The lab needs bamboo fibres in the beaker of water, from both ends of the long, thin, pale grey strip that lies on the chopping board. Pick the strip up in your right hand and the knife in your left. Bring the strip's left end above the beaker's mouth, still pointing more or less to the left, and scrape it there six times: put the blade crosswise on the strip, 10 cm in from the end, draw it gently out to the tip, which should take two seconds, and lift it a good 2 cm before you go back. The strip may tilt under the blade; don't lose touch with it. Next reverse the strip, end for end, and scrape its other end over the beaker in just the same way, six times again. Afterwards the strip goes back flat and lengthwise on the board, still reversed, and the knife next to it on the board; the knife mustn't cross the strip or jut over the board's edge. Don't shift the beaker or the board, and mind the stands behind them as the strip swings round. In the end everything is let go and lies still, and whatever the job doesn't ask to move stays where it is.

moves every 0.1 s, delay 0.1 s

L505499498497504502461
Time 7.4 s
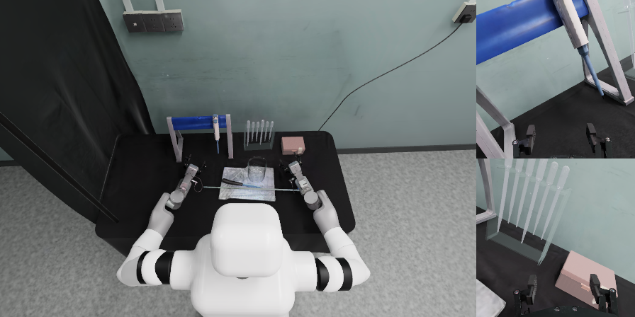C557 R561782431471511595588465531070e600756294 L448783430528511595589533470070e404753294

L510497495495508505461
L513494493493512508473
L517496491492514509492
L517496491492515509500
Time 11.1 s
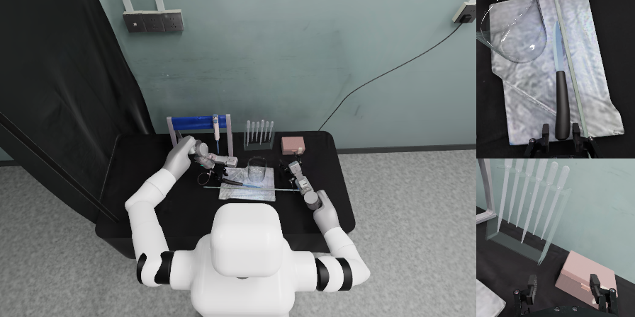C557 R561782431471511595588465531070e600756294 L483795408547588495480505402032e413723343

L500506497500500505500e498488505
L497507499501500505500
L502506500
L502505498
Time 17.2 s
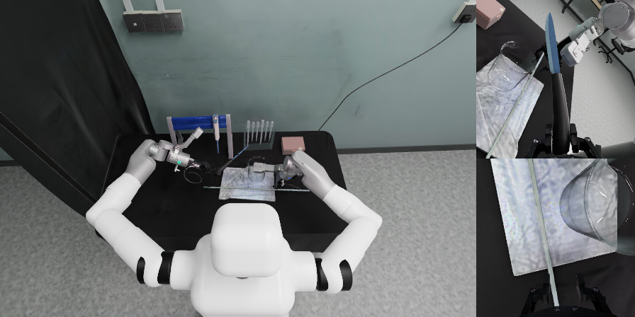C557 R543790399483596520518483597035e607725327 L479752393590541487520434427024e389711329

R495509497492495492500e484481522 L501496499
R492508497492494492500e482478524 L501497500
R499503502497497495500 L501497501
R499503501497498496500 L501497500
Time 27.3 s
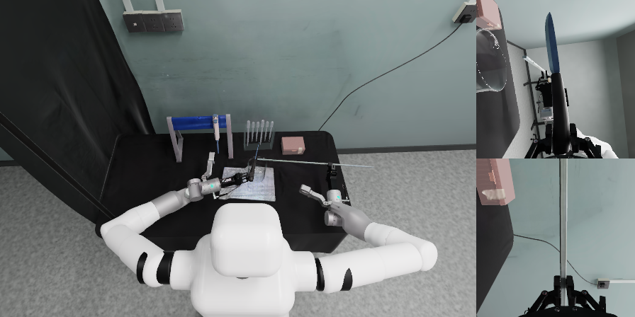C557 R604763409508500600501400500008e630708296 L516752388597498525501401489024e394732321

L536497497
L537498496e524520506
L536502497e526521504
L535504498
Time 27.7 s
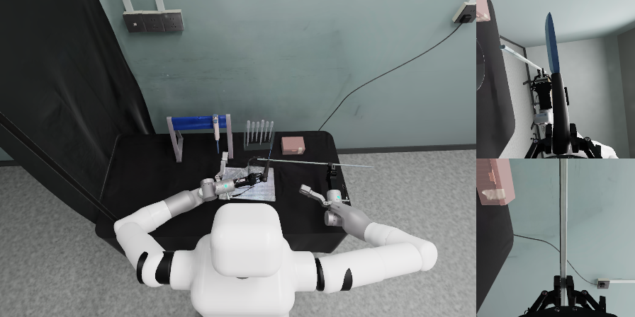C557 R604763409508500600501400500008e630708296 L531750386597498525501401488024e402737325

L531506498
L519513498
L509520500
L503523501
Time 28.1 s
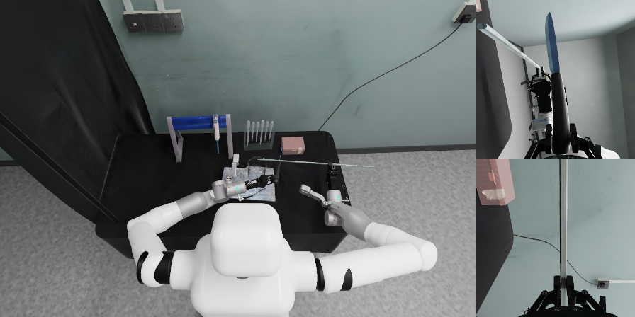C557 R604763409508500600501400500008e630708296 L541753385597497524500401488024e410742327

L501520500
L498515501
L496512501e502505494
L492507500e497504493
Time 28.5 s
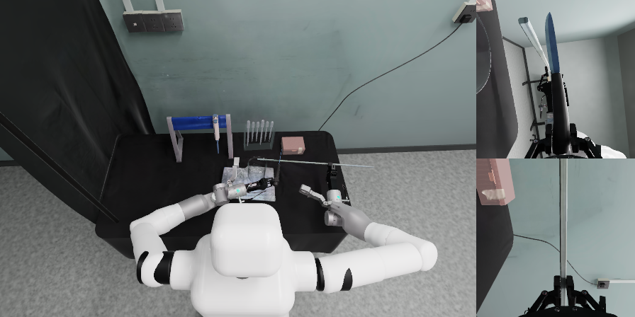C557 R604763409508500600501400500008e630708296 L541759385597498525501401488024e412743326

L488503501
L485502502
L485502502
L485503502
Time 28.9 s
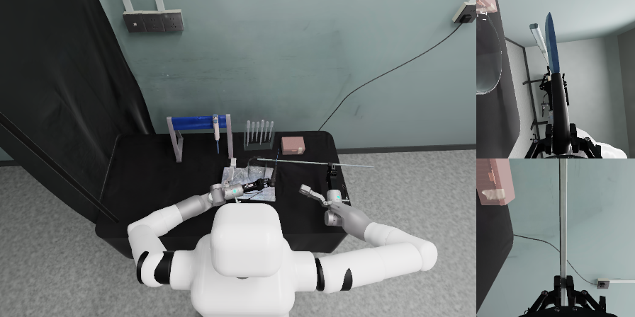C557 R604763409508500600501400500008e630708296 L537760385597497525500401488024e410743324

L484503502
L484503502
L485503502
L485503501
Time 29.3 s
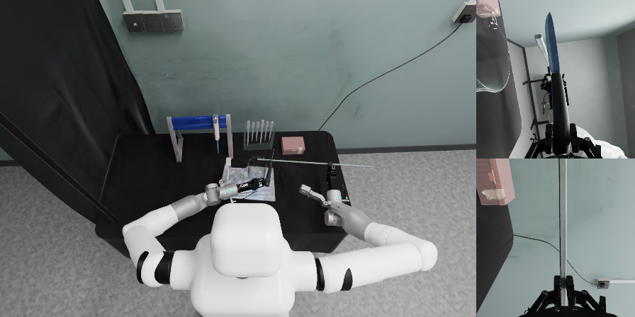C557 R604763409508500600501400500008e630708296 L532760386597497525500401488024e406742323

L485503501
L484503501
L484503502
L484504502
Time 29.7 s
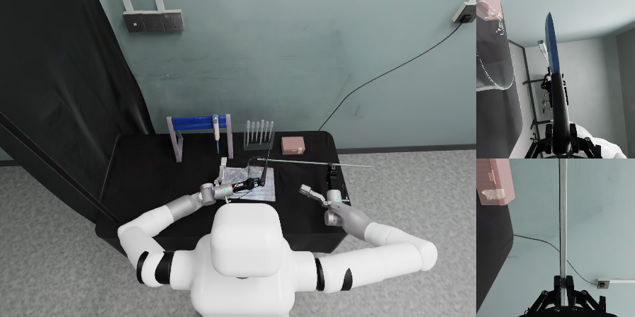C557 R604763409508500600501400500008e630708296 L527760386597497524500401488024e403741322

L485504502
L485504501
L484503501
L484503501
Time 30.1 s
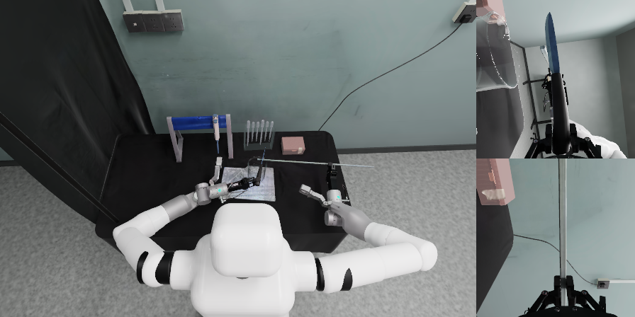C557 R604763409508500600501400500008e630708296 L521761387597497524500401488024e400739320

L484504502
L485497501
L484491502
L484478502
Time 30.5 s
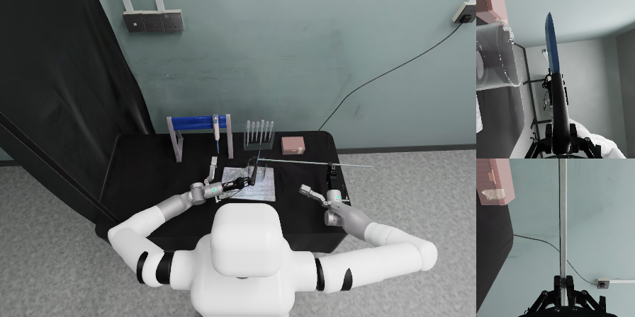C557 R604763409508500600501400500008e630708296 L516760387597497525500401489024e397737319

L483467502
L504474501e498500497
L525487499e513512503
L532493496
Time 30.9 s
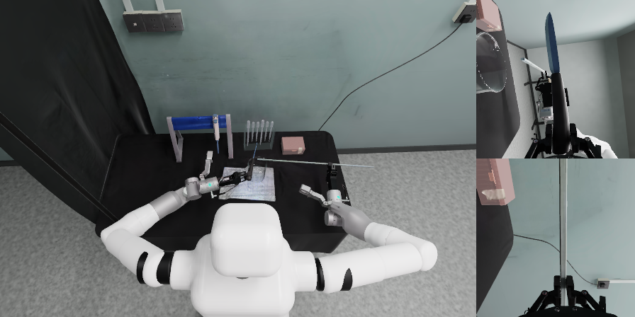C557 R604763409508500600501400500008e630708296 L515751388597499525502401488024e394734318

L531496497
L533499498
L534501497
L533505498
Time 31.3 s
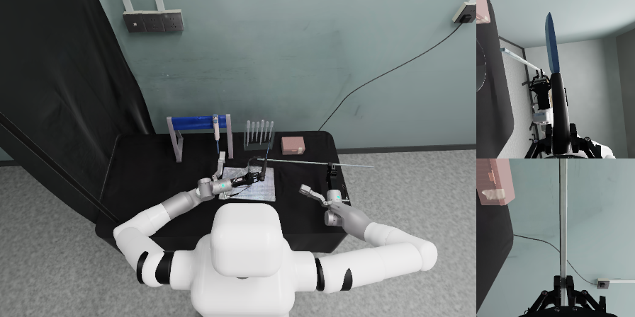C557 R604763409508500600501400500008e630708296 L528749386597498525501401489024e402740321

L534508499e527516506
L530508498e525515503
L517513499
L507520501
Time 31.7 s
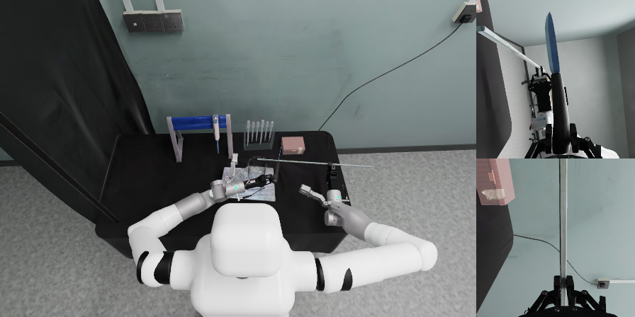C557 R604763409508500600501400500008e630708296 L540751385597497524500401488024e411745323

L503523501
L501520500
L498515501
L496512501
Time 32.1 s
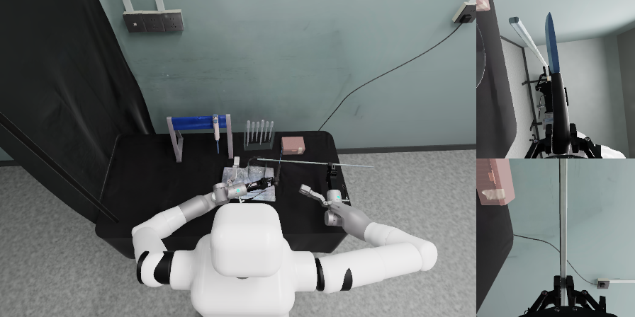C557 R604763409508500600501400500008e630708296 L542758385597497525500401488024e413747323

L492507500
L488505500
L485504501
L485502501
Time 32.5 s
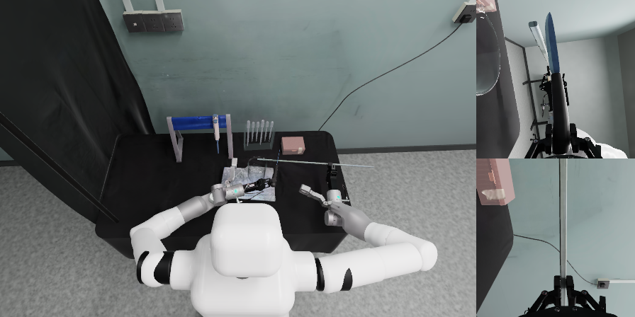C557 R604763409508500600501400500008e630708296 L538760385597497525500401488024e412746322

L485502502
L485503501
L485503501
L485503501
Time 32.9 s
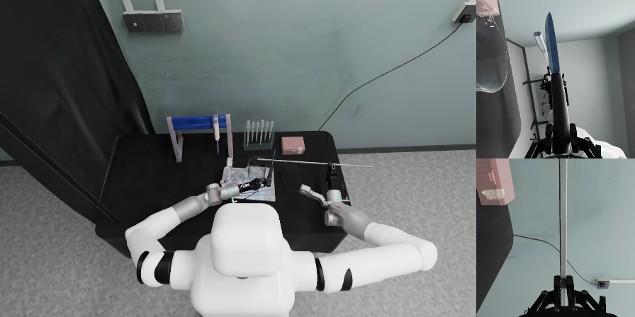C557 R604763409508500600501400500008e630708296 L533760386597497525500401488024e408745321

L484503502
L484503502
L484503502
L485503501
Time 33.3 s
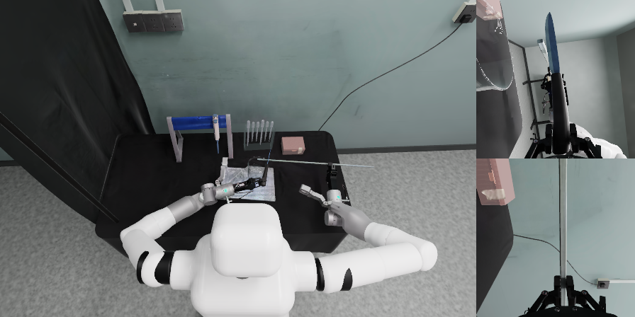C557 R604763409508500600501400500008e630708296 L528760386597497525500401488024e405743320

L485504501
L485504501
L484504502
L484504502
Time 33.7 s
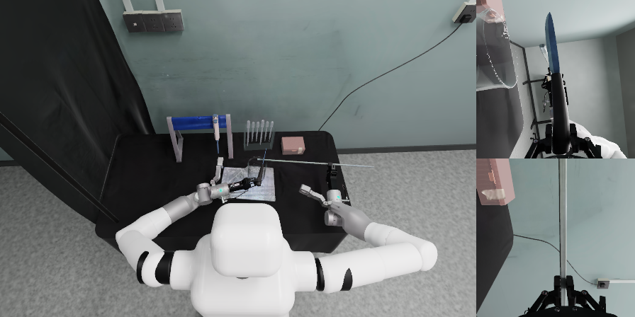C557 R604763409508500600501400500008e630708296 L523761387597497524500401488024e402742318

L484504502
L484504501
L484497501e492498492
L484491501e491496492
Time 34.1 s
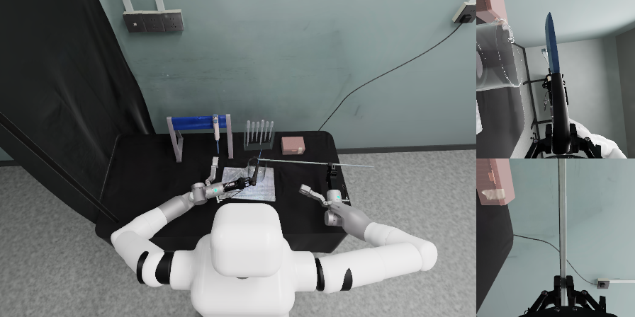C557 R604763409508500600501400500008e630708296 L517761387597497524500401488024e398740317

L484477502
L484468502
L490477502
L495492501
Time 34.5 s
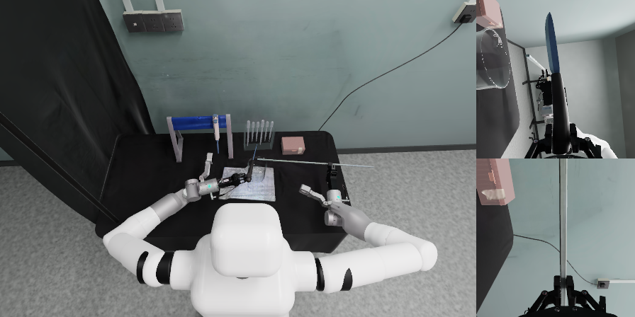C557 R604763409508500600501400500008e630708296 L512752388597498525500401489024e394737315

hold
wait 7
L515498499499501501490
L530496498
L534491496
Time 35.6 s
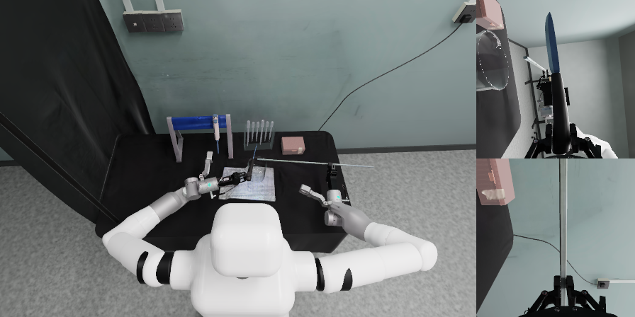C557 R604763409508500600501400500008e630708296 L514751388597500525502401490024e395737316

L533495496
L535499497
L535500496
L535504497
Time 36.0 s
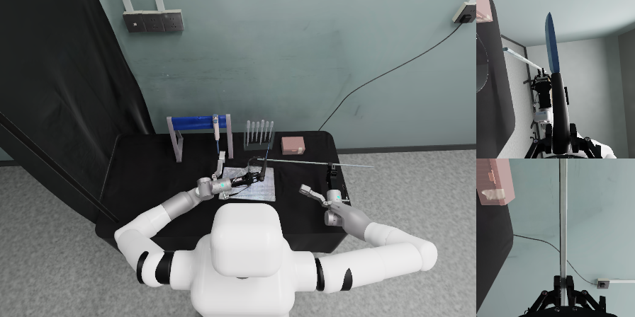C557 R604763409508500600501400500008e630708296 L528750386597499524502401489024e402741320

L536507498e529516507
L532508497e526514505
L519512499
L509519500
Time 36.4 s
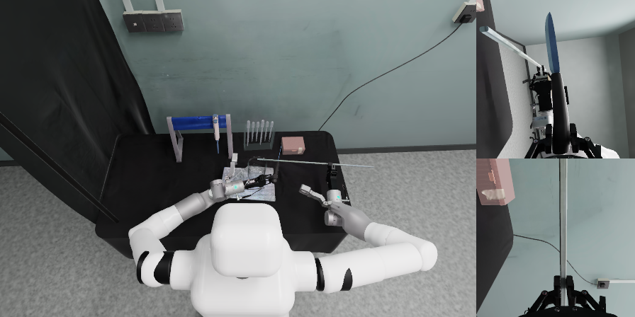C557 R604763409508500600501400500008e630708296 L540752385597499524501401489024e411746322

L504521500
L503519499
L500514500
L498511499
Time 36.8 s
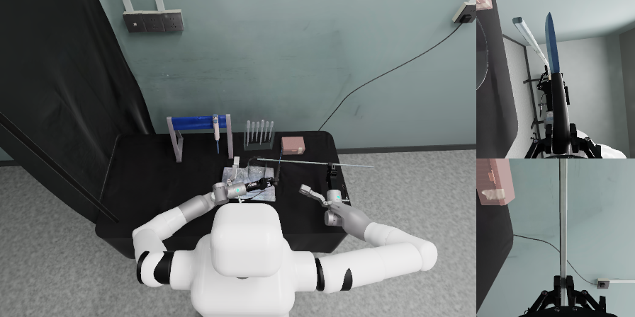C557 R604763409508500600501400500008e630708296 L541759385597499524501401489024e414748321

L493506500
L489504500
L487503501
L486503501
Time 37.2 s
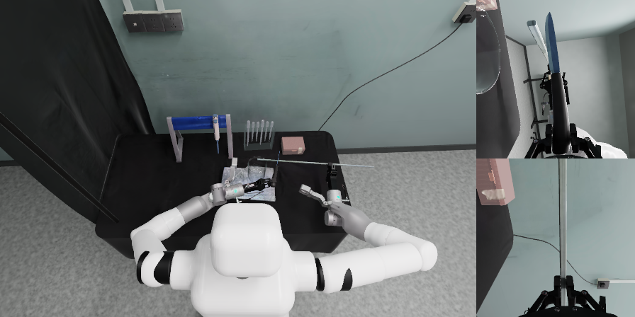C557 R604763409508500600501400500008e630708296 L538760385597498524501401489024e412747321

L486503501
L486503501
L486503501
L486503501
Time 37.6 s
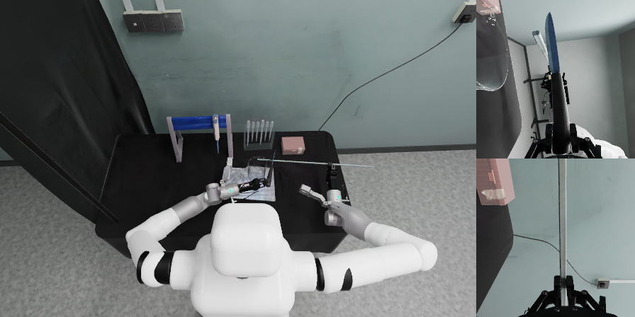C557 R604763409508500600501400500008e630708296 L533760385597498524501401489024e409746320

L486503502
L486503501
L486503501
L486503501
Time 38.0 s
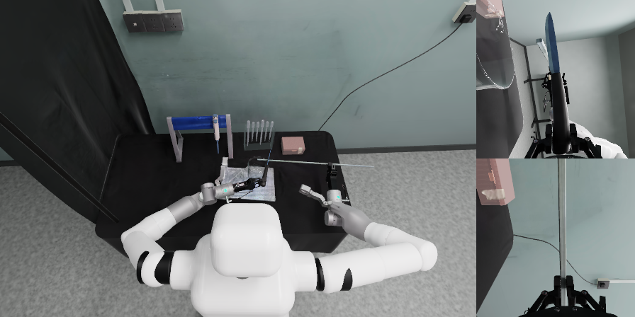C557 R604763409508500600501400500008e630708296 L528761386597498524501401489024e405745318

L486503501
L486503501
L486503501e495500494
L486503501e495500494
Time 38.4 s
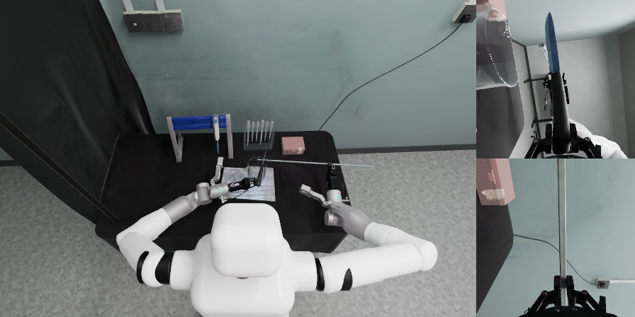C557 R604763409508500600501400500008e630708296 L522761386597498524501401489024e402743317

L486503501
L486503501
L486496501
L486489501
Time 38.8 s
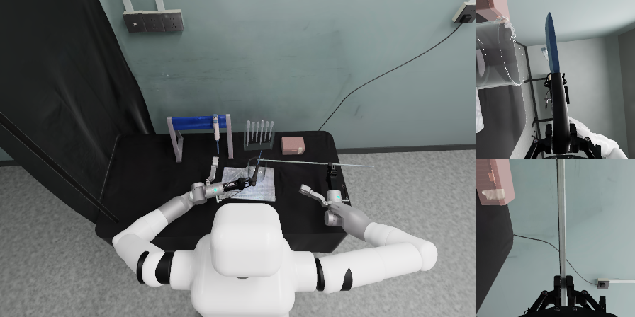C557 R604763409508500600501400500008e630708296 L517761387597499524501401489024e399742315

L485477502
L485466502
L506473501
L527486499
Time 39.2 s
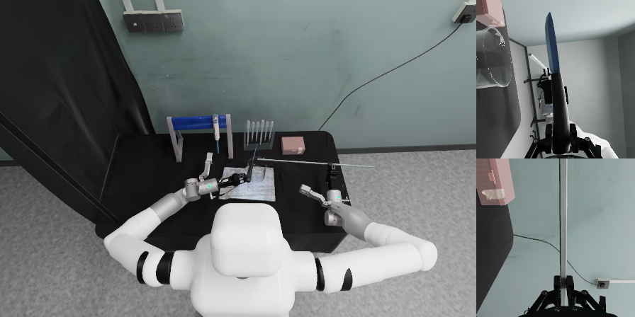C557 R604763409508500600501400500008e630708296 L512752388597499524502401490024e395739314

L533492496
L533496496
L536499497e525516508
L535500496e525516507
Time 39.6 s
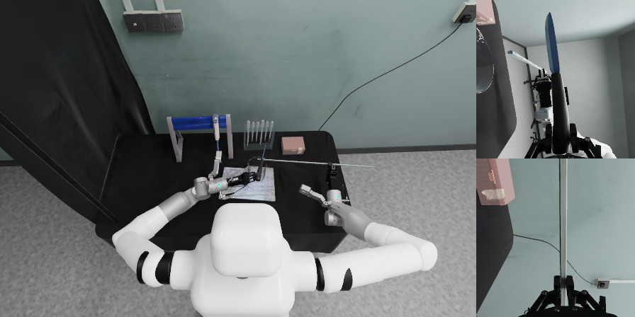C557 R604763409508500600501400500008e630708296 L524750386597500524502401489024e401742317

L534503498
L535507499
L532508497
L519512498
